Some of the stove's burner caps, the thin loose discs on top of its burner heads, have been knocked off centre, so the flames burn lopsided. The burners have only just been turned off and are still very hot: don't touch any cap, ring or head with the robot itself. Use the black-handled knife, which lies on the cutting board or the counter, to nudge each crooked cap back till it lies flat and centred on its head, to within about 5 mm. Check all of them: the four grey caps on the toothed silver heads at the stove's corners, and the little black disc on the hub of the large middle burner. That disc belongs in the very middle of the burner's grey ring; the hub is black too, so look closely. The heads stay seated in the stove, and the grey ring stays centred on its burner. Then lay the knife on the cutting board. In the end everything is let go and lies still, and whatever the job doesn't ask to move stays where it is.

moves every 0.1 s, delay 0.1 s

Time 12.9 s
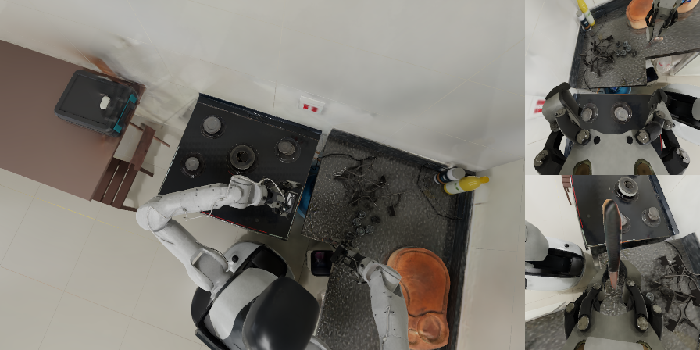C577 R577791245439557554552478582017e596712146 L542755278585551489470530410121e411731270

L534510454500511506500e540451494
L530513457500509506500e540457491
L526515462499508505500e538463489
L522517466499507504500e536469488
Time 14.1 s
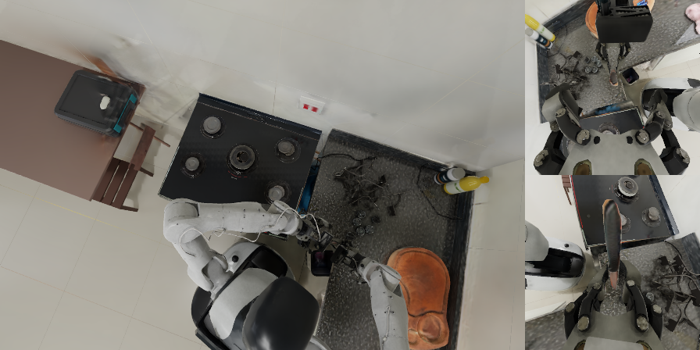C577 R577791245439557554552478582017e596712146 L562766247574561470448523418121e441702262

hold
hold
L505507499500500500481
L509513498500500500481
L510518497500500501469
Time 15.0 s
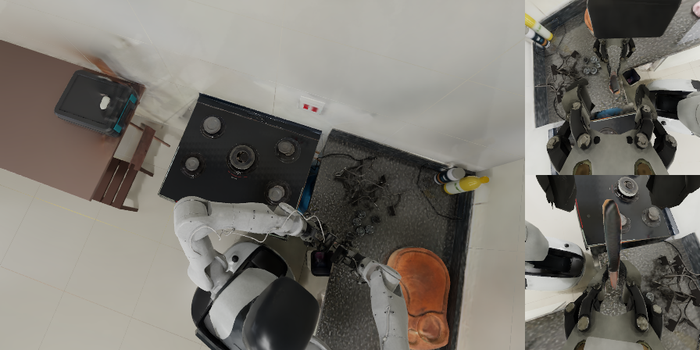C577 R577791245439557554552478582017e596712146 L568774246574561471448523417071e449703263

L505509498500501500483
L506509499500500500485
L506509499500500500490
L504507499
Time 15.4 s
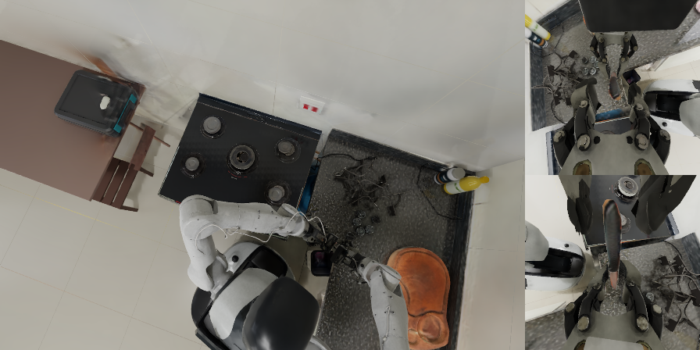C577 R577791245439557554552478582017e596712146 L570778245574561470448523418050e452703265

L503506499
L503505499
L503504499
L503504499
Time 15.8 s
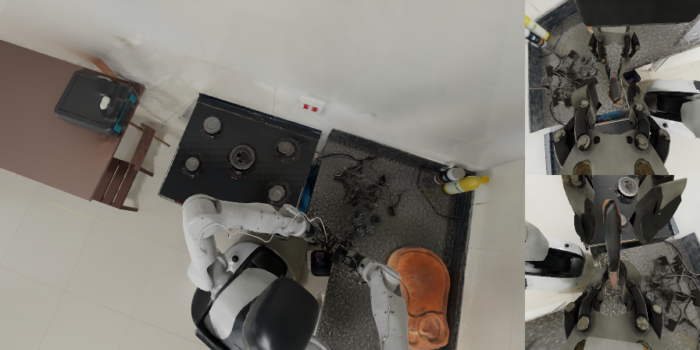C577 R577791245439557554552478582017e596712146 L572781245574561470448523418049e455704265

L503505499
L503504499
L501502499
hold
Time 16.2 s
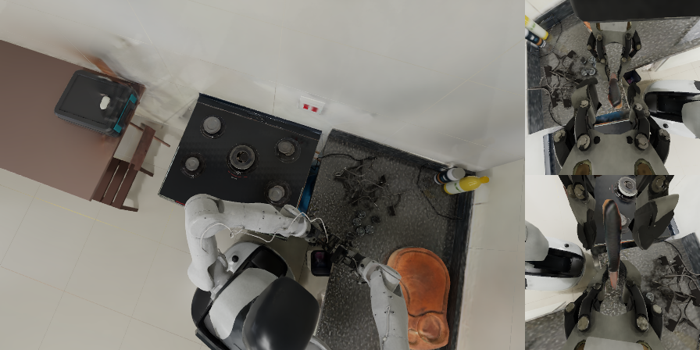C577 R577791245439557554552478582017e596712146 L572782245574561470448523418049e456704265

L500500499500500500460
L500500499500500500460
L500500499500500500465
L500500501500500500481
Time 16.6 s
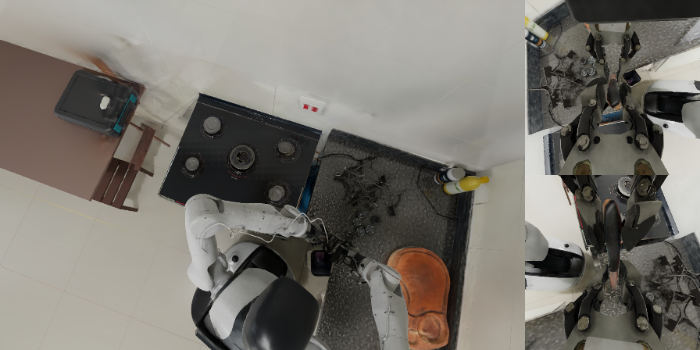C577 R577791245439557554552478582017e596712146 L572782245574561470448523418020e456704265

L500500501500500500481
L500500500500500500481
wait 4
R499500500500500500540
R499500500500500500540
R500499500501500500539
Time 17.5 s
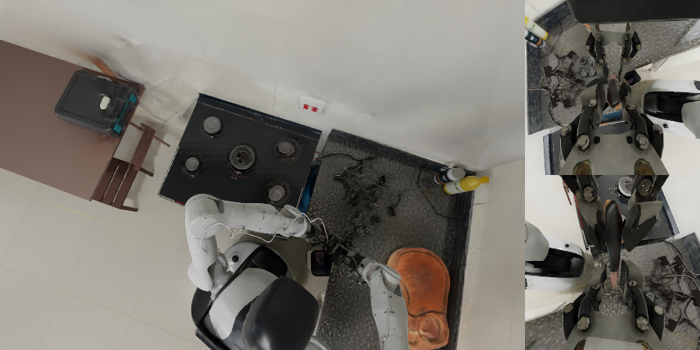C577 R577791245438557554552478582043e596712146 L572782245574561470448523418020e456704265

R501499501501500500520
R501500500500500500506
R501500500
hold
